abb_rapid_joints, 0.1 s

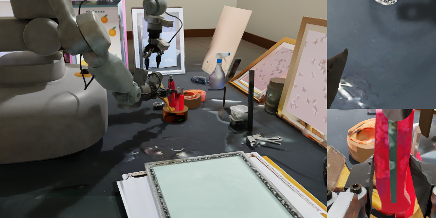R joints -37 67 -53 61 38 30 12, 457 71 147, 71 66 -24, 68 -73 -2, 29. L joints -44 -72 138 -88 -113 23 7, 411 257 202, -7 5 -100, -77 -64 2, 80. Camera 158 -1218 600, 19 91 -38, 98 -20 0
T_ROB_R: MoveAbsJ [-36.8,67.3,-53.0,61.3,38.0,30.1,12.4], vmax, fine, tool0;
T_ROB_R: g_MoveTo 29.3;
T_ROB_L: MoveAbsJ [-43.6,-72.4,137.9,-87.9,-112.9,23.3,6.9], vmax, fine, tool0;
T_ROB_L: g_MoveTo 79.6;

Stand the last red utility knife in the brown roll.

T_ROB_R: MoveAbsJ [-36.6,68.6,-52.7,60.0,38.6,29.7,12.0], vmax, fine, tool0;
T_ROB_R: g_MoveTo 0.0;
T_ROB_L: g_MoveTo 80.1;
